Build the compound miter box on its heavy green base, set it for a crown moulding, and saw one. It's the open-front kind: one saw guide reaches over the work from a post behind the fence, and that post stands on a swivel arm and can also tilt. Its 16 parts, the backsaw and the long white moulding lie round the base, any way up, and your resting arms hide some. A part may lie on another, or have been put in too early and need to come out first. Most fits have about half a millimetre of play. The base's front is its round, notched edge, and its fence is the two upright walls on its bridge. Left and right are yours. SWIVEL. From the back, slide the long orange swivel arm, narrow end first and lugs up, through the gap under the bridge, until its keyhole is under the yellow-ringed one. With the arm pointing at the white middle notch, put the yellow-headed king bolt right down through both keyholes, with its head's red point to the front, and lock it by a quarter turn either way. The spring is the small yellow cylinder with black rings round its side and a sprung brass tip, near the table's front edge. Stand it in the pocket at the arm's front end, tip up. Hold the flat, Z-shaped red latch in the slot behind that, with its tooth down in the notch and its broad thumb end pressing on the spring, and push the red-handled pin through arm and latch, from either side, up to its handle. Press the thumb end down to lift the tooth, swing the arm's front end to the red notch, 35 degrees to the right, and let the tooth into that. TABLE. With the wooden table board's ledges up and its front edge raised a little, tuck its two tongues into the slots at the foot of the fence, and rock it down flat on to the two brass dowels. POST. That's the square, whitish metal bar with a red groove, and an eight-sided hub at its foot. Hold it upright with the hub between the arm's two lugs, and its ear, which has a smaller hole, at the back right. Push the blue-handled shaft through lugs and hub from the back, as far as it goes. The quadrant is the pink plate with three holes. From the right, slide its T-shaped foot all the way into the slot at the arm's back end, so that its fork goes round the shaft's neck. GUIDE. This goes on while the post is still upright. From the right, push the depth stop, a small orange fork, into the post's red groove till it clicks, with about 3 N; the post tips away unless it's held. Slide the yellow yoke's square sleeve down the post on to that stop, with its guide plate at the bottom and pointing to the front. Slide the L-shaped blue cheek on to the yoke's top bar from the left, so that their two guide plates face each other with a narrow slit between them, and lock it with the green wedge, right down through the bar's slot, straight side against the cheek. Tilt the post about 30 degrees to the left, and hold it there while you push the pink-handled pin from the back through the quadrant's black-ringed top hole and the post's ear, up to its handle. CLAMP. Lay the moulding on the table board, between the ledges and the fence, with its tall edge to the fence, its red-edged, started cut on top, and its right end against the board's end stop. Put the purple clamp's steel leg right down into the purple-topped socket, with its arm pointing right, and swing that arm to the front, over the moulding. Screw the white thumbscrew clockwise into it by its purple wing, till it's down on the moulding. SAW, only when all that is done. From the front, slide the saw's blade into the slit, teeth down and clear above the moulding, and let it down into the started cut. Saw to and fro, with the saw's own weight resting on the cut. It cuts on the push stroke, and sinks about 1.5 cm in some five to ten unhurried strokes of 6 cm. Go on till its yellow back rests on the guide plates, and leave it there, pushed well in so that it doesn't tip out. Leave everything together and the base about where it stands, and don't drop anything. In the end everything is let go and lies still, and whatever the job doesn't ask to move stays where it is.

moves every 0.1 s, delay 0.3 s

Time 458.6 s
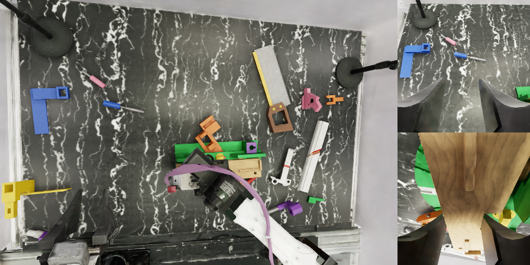C601 R545672203504599485498515599052 L467616216502524597600496499043

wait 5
R500499500500500501500
R500499500500500502500
R500498500500500503500
R499497500500500504500
R498497499499500505500
R498496500499500505500
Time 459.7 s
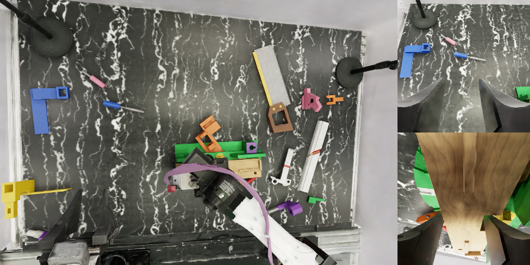C601 R545673203504599486497515599052 L467616216502524597600496499043

R498495500499500506500
R498494500499501507500
R497494500498501507500
R497494500498501507500
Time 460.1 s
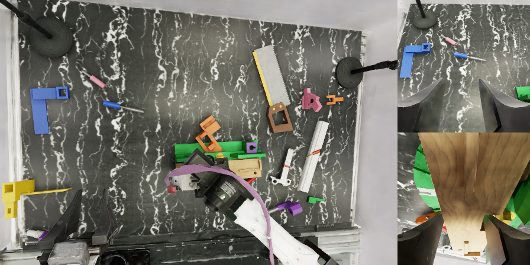C601 R545673203503599486496514599052 L467616216502524597600496499043

R497494500498501508500
R497495500499501508500
R496495500499501509500
R496495500499501509500
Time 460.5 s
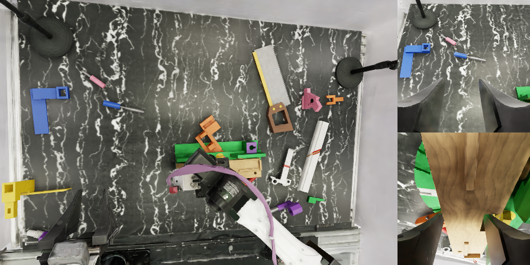C601 R545673203500599486496514599052 L467616216502524597600496499043

R496495500499501509500
R496495500498501509500
R495495500498502509500
R495495501498501509500
